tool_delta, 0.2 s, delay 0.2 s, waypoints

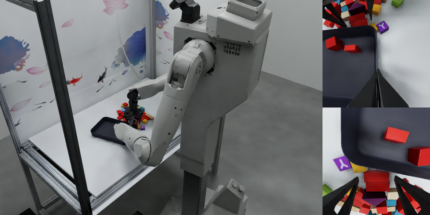R -190 1283 1702, -2 99 -10, -99 0 17, 82. L -196 1280 1536, 17 78 61, 91 12 -41, 3. Base. Camera 1311, 0 56 83, 100 0 0

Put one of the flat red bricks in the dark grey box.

R500500510500500500467 L500500500500500500497 B500500500
